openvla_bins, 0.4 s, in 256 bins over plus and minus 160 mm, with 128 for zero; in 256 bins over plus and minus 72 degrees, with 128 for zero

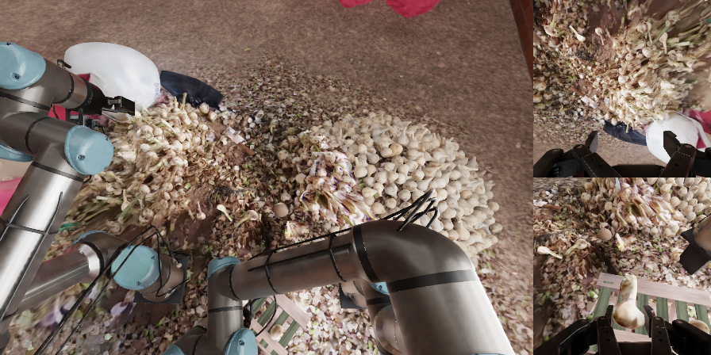R -78 379 804, 35 1 94, 85 41 -32, 44. L -421 -185 742, 0 0 100, -100 -1 0, 87. Camera 1130, 0 -50 -87

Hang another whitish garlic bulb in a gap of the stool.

157 130 124 83 121 107 12 128 128 128 128 128 128 255
